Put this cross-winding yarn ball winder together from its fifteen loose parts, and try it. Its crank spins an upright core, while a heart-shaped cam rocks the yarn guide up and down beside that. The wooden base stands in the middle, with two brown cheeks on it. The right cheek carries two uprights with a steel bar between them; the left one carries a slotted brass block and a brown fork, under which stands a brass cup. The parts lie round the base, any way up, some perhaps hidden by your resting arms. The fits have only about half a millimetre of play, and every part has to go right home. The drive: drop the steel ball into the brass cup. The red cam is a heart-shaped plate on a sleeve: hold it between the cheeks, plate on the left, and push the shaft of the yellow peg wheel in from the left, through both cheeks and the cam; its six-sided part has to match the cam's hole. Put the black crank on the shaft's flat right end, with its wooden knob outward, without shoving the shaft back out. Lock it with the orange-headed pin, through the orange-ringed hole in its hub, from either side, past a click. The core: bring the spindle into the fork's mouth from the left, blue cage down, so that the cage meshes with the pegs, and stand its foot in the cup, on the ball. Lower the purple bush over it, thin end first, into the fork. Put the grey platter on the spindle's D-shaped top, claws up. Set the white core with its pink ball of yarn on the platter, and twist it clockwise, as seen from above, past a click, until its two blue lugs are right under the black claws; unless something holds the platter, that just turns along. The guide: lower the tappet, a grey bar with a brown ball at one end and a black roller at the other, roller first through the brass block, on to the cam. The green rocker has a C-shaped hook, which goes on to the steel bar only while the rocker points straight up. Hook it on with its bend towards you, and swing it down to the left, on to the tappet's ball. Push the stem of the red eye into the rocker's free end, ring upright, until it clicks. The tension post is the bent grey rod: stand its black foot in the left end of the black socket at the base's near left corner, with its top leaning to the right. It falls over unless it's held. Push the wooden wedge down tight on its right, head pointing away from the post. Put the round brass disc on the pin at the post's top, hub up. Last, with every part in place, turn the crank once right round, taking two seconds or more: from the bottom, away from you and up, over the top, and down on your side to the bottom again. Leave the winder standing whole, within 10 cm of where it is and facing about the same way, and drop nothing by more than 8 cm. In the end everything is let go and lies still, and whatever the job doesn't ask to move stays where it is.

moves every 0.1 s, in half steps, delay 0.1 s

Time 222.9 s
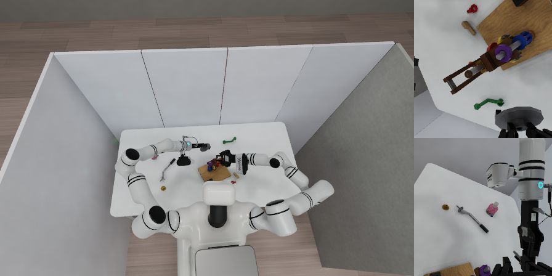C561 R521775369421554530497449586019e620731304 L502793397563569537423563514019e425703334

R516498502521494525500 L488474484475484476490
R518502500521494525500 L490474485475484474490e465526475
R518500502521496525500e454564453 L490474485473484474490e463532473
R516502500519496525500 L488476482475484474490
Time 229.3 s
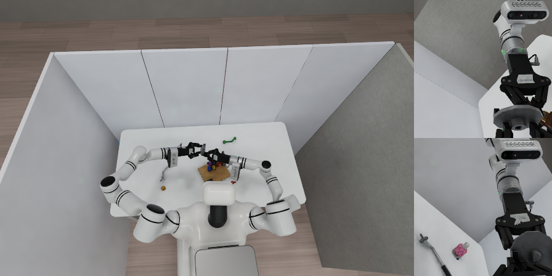C561 R502776376406515530509425565008e595757301 L499772381589534530492576436031e406722312

R502504502
R502504502
hold
hold
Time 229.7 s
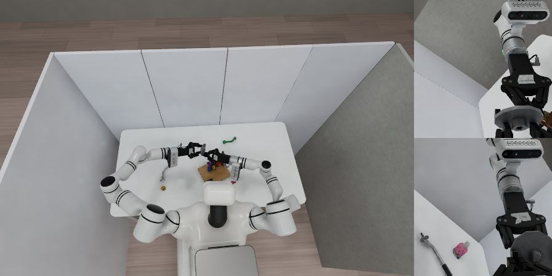C561 R502776376406515530509425565008e595757301 L499771381589534530492576436032e406722312

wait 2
L488494496
L477490493
L465490489
L461490489
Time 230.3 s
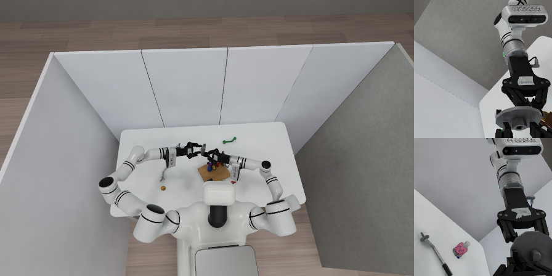C561 R502776376406515530509425565008e595756301 L496770380589534530492577436032e405721310

R502482498495502491493 L450486485
R506466497490504485493 L438482482e477494463
R508446489491504477493 L445508472494492499500e478508451
R508446485488504468493 L458536466488486498500
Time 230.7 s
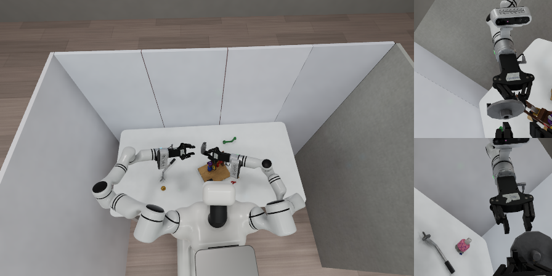C561 R504772376410528532504431573008e603750304 L486767376589534531494576435032e401720303

R504448482494502471493 L475556458484486498500
R502466482494500473493 L485562462484484498500
R504480484493500477493 L493560465486486496500
R504490486493500477493 L495560463486486496500
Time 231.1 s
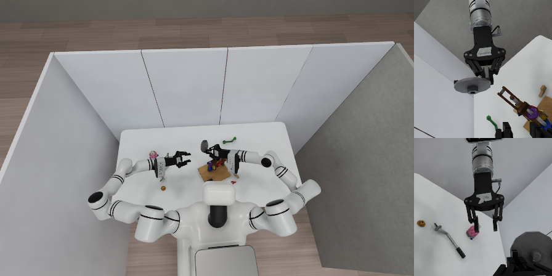C561 R505764375418547532495437578008e613735314 L482778368586535536502569428032e398723294

R508504487489504474493 L493564463484484496500
R506502489491502477493 L495564459484484498500
R506510487491502477493 L495564461484484498500
R509522491489504474493 L493564459484484496500e513536451
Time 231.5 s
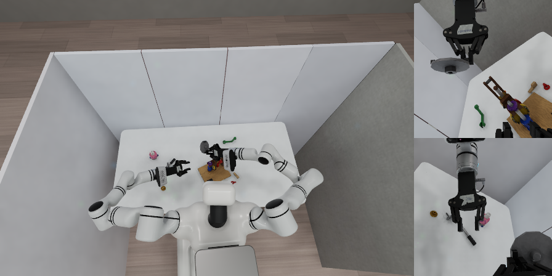C561 R506764373426560531489445583008e613727322 L481789361583537541510563423032e399728286

R508526489489502476493 L493564461484484496500e517536452
R509528493489504476493 L493564465484484496500
R513532494487506474493 L491566462484484496500
R511532493487504476493 L491562462484484498500
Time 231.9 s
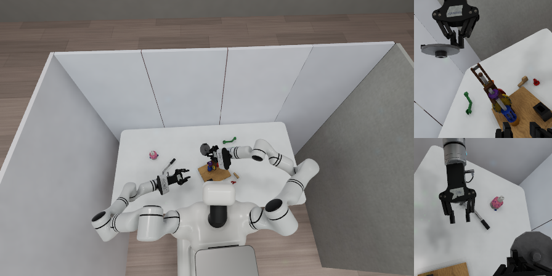C561 R507770371441576527483456588008e606719332 L480803353579540546521553418032e402735277

R511538493486506472493 L493558465486484498500
R513544490482508467493 L494554469488486498500
R513546490482508465493 L497536479492492499500
R515548490482508465493 L497514494
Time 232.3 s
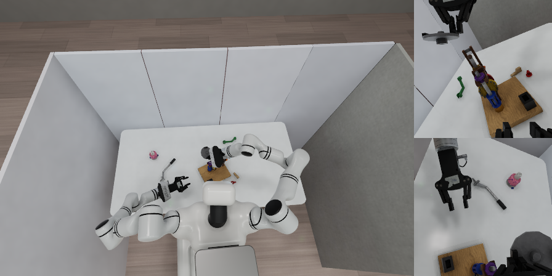C561 R510778370460589519480471594008e594714340 L479812347576542550529547416032e405739271

R513546490480508465493
R513542492482508467493
R509528495489506478493
R511524495490506483493
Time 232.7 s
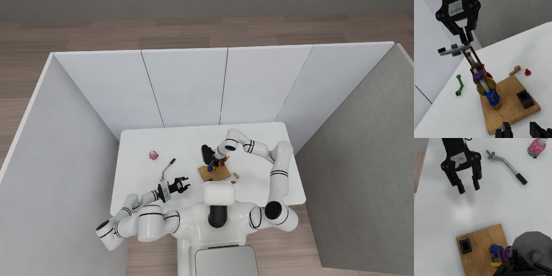C561 R511786368480597510480486597008e580710345 L479812347576543550529546416032e405739271

R511524495490506483493
R509522495492504483493
R509518495492504485493
R506512497495502489493
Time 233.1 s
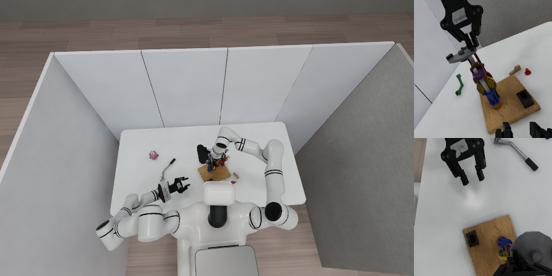C561 R512790367490599505482493598008e572710346 L479812347575543550529546416032e405739271

R506512497495504491493
R509514495493504489493
R508516497494502487493
R506512497495502489493
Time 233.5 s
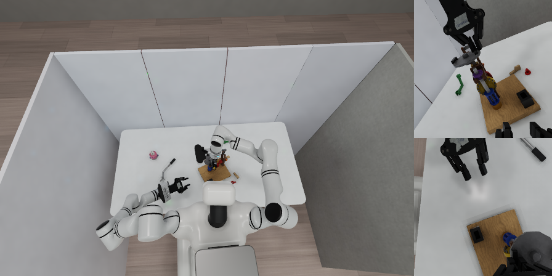C561 R513792367496600502483498599008e567709346 L479813347575543550529546416032e405739271

R506508497497502494493
R504504499
R504502501
R504500499
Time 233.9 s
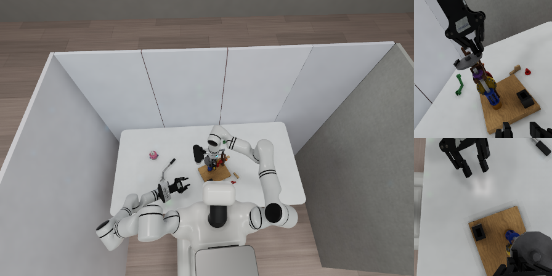C561 R513793367500600500484500599008e563710346 L479813347575543550529546416032e405739271

R504500499
R504500499
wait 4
R502510500
R502518500
R500514500
